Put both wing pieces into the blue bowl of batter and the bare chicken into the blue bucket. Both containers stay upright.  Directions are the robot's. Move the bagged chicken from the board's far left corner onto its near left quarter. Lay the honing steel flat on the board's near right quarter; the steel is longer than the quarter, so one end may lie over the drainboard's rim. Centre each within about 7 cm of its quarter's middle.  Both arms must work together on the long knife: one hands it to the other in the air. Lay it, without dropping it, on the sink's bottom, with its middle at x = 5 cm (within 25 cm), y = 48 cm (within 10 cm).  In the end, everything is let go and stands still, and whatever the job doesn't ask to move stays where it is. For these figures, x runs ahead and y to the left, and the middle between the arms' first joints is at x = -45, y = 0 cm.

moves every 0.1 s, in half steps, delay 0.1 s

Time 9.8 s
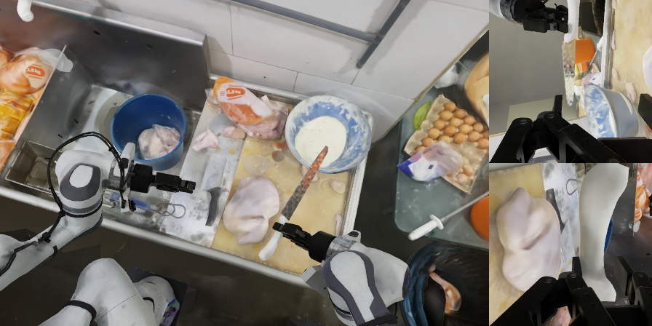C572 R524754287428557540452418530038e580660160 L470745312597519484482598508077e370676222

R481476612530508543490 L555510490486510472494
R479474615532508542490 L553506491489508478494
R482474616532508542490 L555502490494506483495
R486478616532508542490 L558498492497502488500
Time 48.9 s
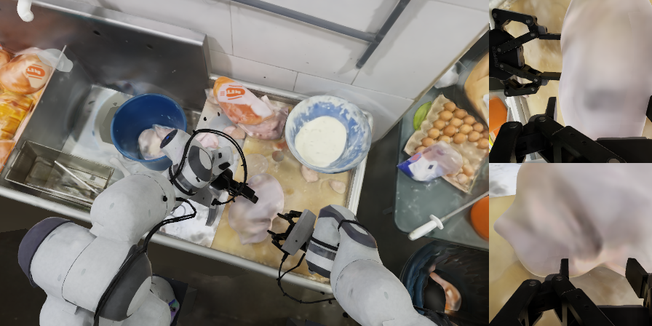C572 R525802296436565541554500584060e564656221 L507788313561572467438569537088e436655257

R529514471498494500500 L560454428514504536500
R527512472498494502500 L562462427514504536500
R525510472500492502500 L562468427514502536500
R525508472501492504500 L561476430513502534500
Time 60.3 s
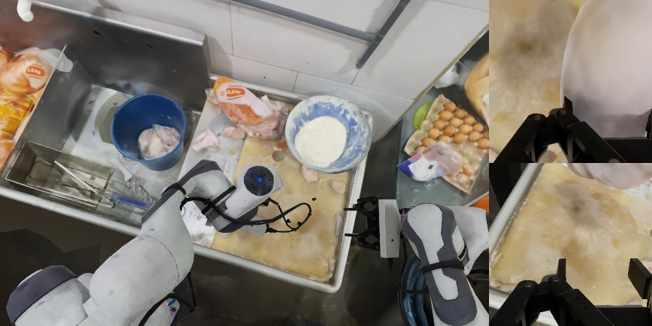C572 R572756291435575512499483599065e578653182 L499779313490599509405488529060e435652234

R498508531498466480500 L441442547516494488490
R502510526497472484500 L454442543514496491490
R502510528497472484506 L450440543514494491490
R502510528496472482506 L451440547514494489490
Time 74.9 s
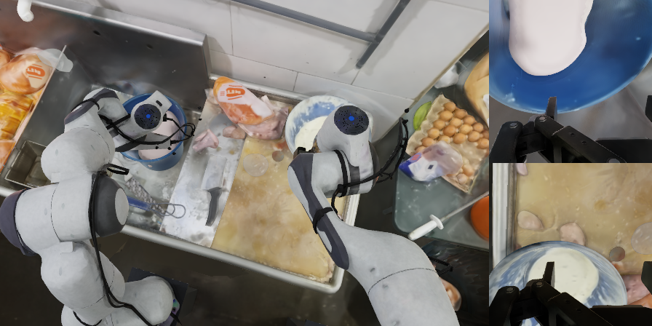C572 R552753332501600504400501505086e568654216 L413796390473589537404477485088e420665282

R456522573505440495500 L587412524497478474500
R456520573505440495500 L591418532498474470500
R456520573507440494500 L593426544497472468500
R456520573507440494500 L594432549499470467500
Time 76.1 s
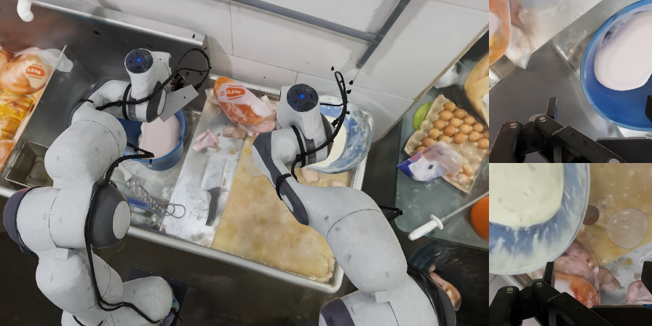C572 R531764358499599514427509433086e560665239 L442780399506598520424517437088e422665282

R460542592507454494500 L625482569498478474500
R467544593505460495500 L627488567499482478500
R473548592503470497500 L630496564501490485500
R480548588503478497500 L630502562502494489500
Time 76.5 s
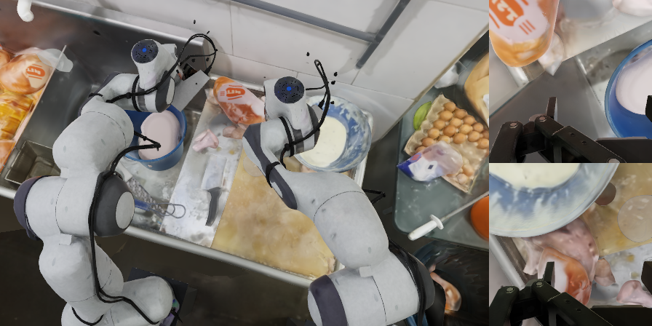C572 R524770369498599516442512419086e557672248 L453781406515597519435524428088e423670288

R489538572502486500500 L612498554503498493500
R493534563502490500500 L599498551
R494528557500492500500 L584496548
R494522550500492500500 L575492545
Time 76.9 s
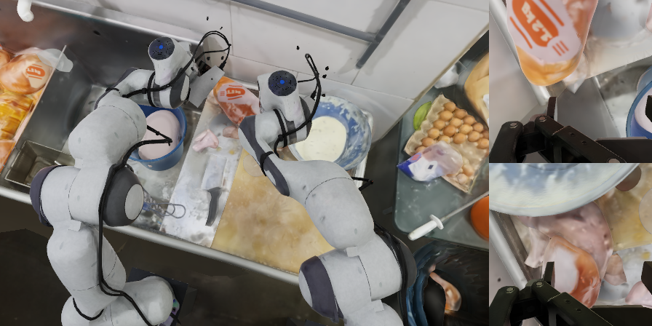C572 R521778379498598518446514417086e554682257 L466785410519596519438526426088e426675294

R497518544500492498500 L570490542
R500514537498492498500 L566488539505502503500
R500510531498494498500 L559486537505504503500
R502508526498494498500 L554484533505504503500
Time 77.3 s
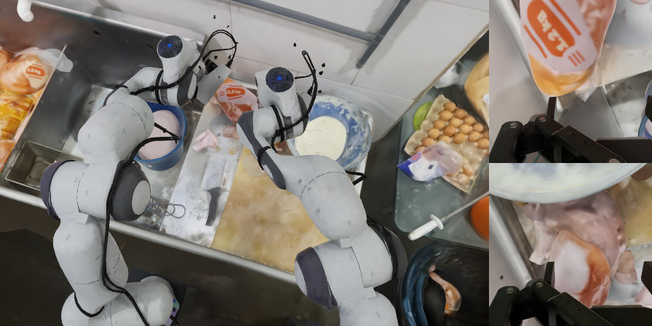C572 R520782383498598518447514417086e553687261 L471787412519596518439526425088e427678296

R501506522498494498500 L552482532505504503500
R502506520498494498500 L552482532507502505500
R502506520498494498500 L552482532507502505500
R503504516498494498500 L549482528507502505500
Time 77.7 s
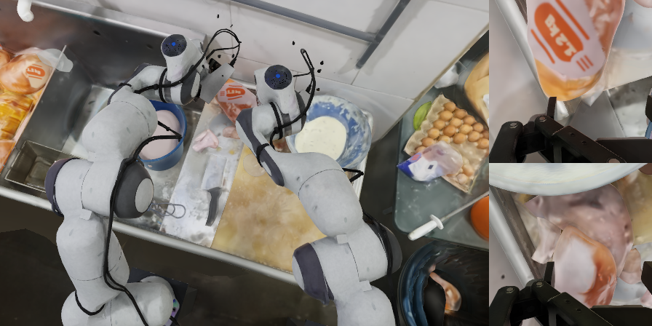C572 R520784386497598518447514417086e553691263 L473788414520596518439526425088e429679298

R503500512498494498500 L545480527507504505500
R504496509498494498500 L540478526507504503500
R505494505498494498500 L536476525507502503500
R505492503498494498500 L536476523507502503500
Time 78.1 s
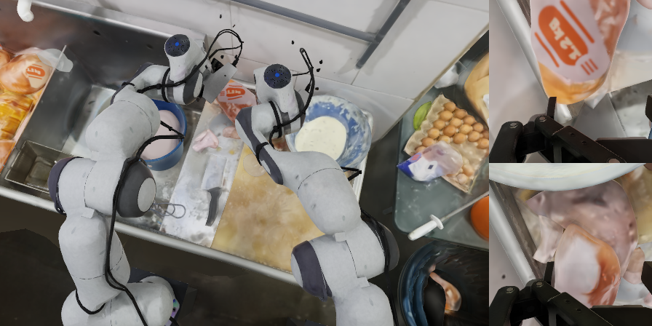C572 R519785388497598518447514417086e553692264 L475789414519596518439526426088e430680299

R507494503498494498500 L536476523507502503500
R505494503498494498500 L535478519505502503500
R505498503 L525486513
L510496508
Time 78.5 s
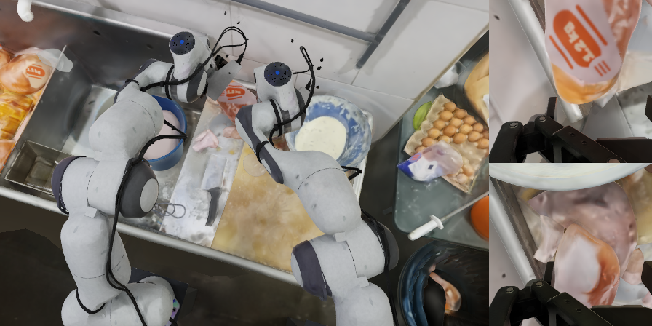C572 R520784388498598517449514415086e553693264 L479785417519596520438528427088e431681299

L499502504
L492504502
L491502498
L495500497
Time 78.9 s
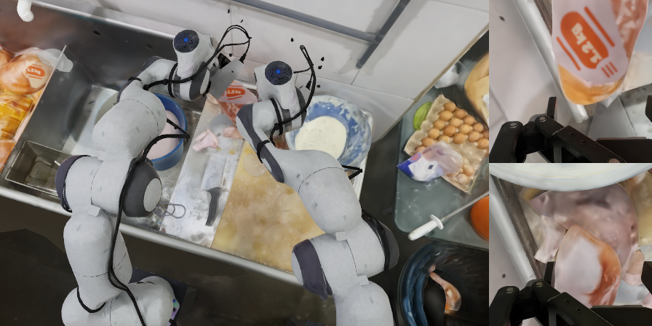C572 R520784388498599517449513415086e553694265 L479786418518596520438527427088e432681300

L499498496
L501496496
L501496496
L501496496
L501496496
L499496496
R497504507 L499504504
R493512514 L497510513
R494534518 L498532521
R494558520 L500554529
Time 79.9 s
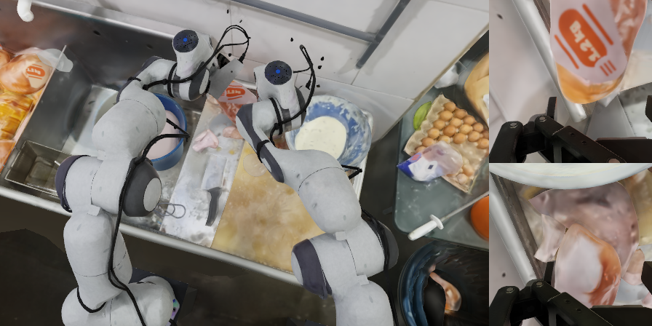C572 R520784388498599517449514415086e553694265 L479786418518596520438527426088e432682300

R494570520 L505568532
R494570522 L507572531
R493560524 L511566532
R493550524 L514556530506504501500
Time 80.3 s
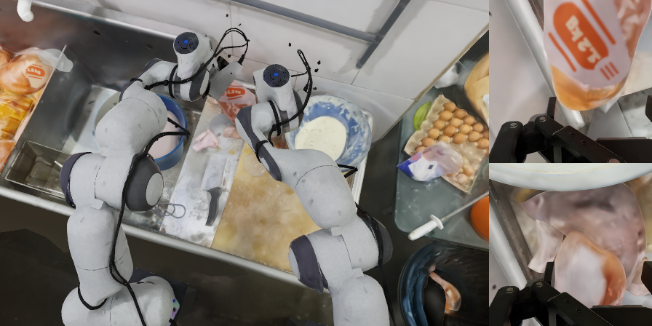C572 R520793389498599515449512415086e552700268 L479794419518597518438525425088e432686303

R494532522 L514538528506504501500
R496526519 L515532523507504503500
R496522517 L515528521507504503500
R495520515 L512524520507504503500
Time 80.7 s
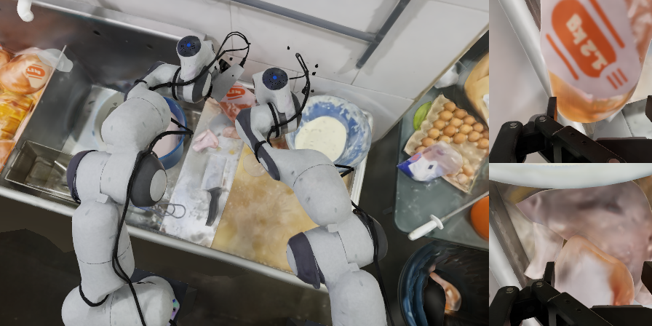C572 R520799391498599515449512415086e552704269 L480800420518597517438525426088e433691306

R495520515 L512526520506502501500
R495522515 L510526520508502500500
R497520515 L509524521508502500500
R497520515 L506524519506502501500
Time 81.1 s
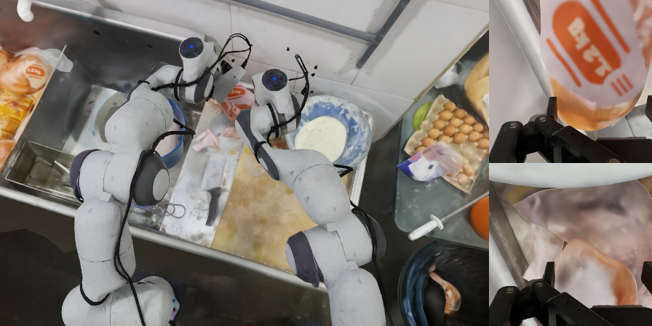C572 R519801391498599515449512415086e552706270 L481802421519597518438526426088e434692307

R497518515 L506524519507502503500
R497516515 L506522519507502503500
R497512515 L508522517507502503500
R497508513 L506520517506502501500
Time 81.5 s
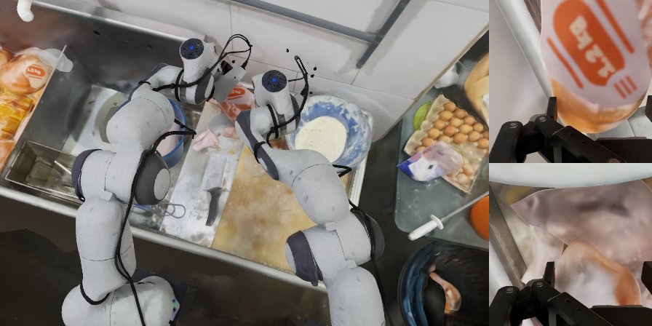C572 R519803391498599515449512415086e552707271 L481803421519597518438526426088e434693307

R497506513 L505520515504502501500
R497504513 L505520513
R497504513 L505520513
R498506511 L504518511
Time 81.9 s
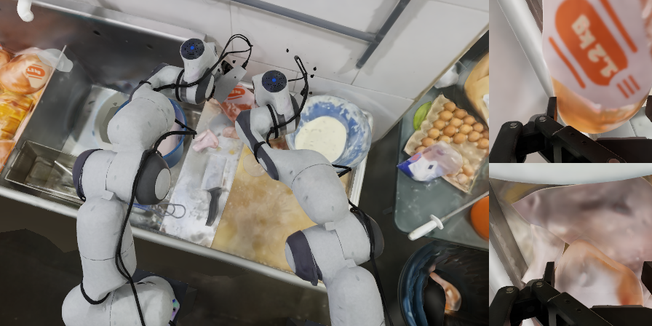C572 R519803392498599516449512415086e551708271 L482803422518596519438526426088e434693307

R499506506 L504516507
R498504502502500500460 L505514505502502500460
R500500500502500500460 L507514503500502500460
R498498498500500500460 L507514503500502500460
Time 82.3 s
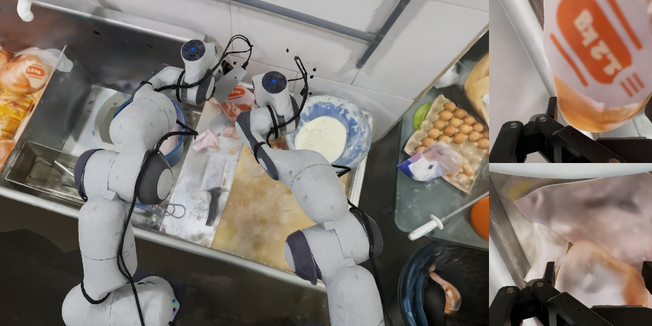C572 R519804393497599517449513415072e551709271 L481803423518596521438527427077e435694308

R502500502502502500460 L505514497498502500460
R504502501500502500460 L507514496498502500460
R506502501500502500460 L507516494498502500460
R506502501500502500460 L507516494498502500460
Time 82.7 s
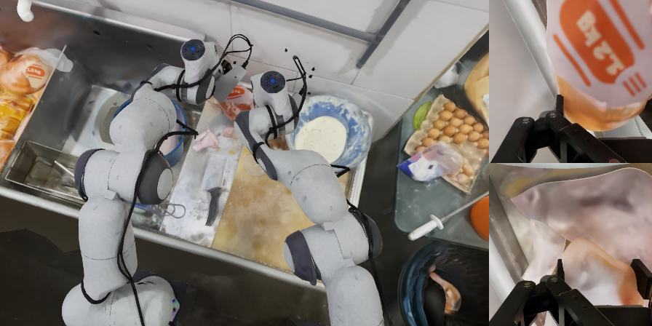C572 R518804393497599517449513415066e551709271 L481803424518596521438528427074e435694308

R506502501500502500460 L507516494
R506502501 L507516494
R506502501 L507516494
R506502501 L507516494
R506502501 L507516494
R506502501 L507516494
R506502501 L507516494
R506502501 L507516494
R506502501 L507516494
R506502501 L507516494
R504502501 L507516494
R506502501 L507516494
R504502501 L507516494
R504502501 L507516494
R504502501 L507516494
R504502501 L507516494
R504502501 L507516494
R504502501 L507516494
R504500501 L507512494
R504496501 L507510494
R504492501 L507504494
R504486501 L507500494
R504478501 L507492494
R504470501 L507484494
R504458501 L507472494
R506446501 L507460494
R505424493 L505438487
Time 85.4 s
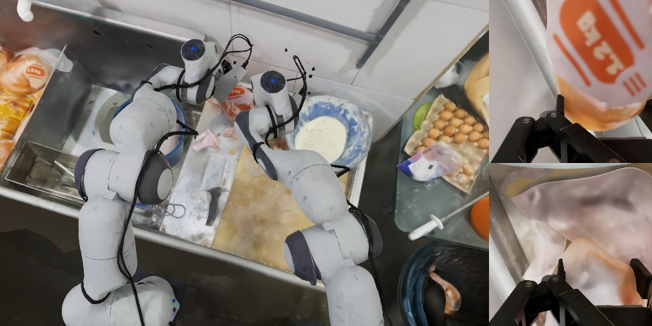C572 R518803393498599517449513415065e551708271 L481803424518596521437527427073e435694308

R503402487 L504414481
R502388473 L505398466
R501384459 L504388452
R501396426500506500490 L506396423496504499490
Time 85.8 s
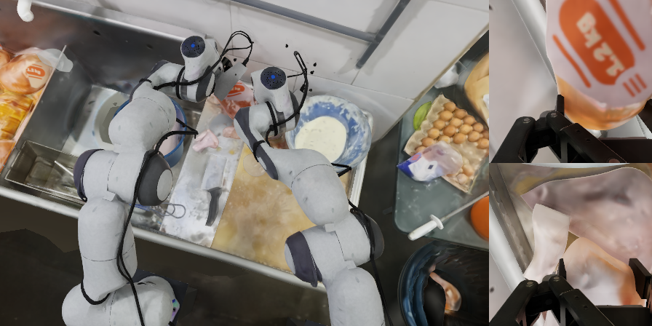C572 R519797393498598518450514415063e551705269 L482798424517596522437528428073e435692306

R501412400498508500490 L508410396496506499490
R500432377498512500490 L510428375495510497490
R500446365498516502490 L512438366495510497490
R499456382500514502490 L513446381497510497490
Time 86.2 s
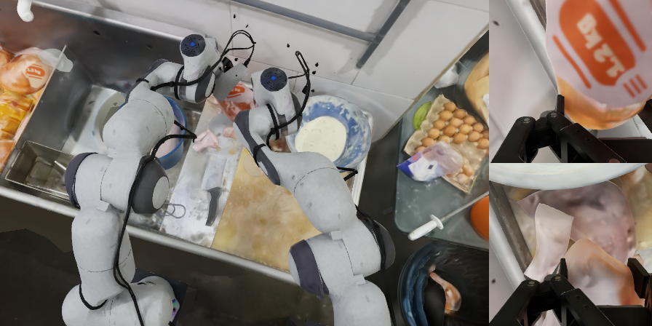C572 R519789385499599517449514415061e552693264 L482791417517596521435527429073e435684301

R501460381503516503490 L513448381499510496490
R501462381503516503490 L516448382499510496490
R502464393503516505490 L514448393501510496490
R501464387503518505490 L517448388502510498490
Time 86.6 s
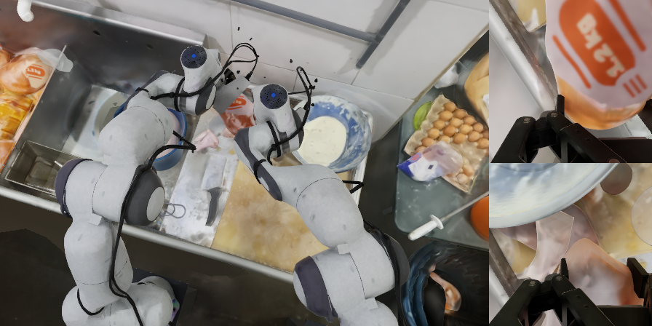C572 R519788371499599516445513418060e552681255 L484790406517597519431525432073e435676295

R502464383503520505490 L518446384502512500490
R502466385503520505490 L519450388500512500490
R503470379504522507490 L524452380500514500490
R504472374504522507490 L527454378500516500490
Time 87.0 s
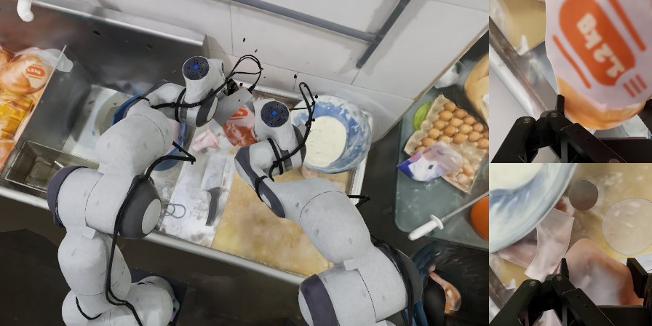C572 R519786359499599517440513421060e553672247 L486788396517597518427525437073e435671289

R503474381506522509490 L526452382502514502490
R503472379506522509490 L526450382502516502490
R502472377506524511490 L526448380505516503490
R502472383506522511490 L524448384505516503490
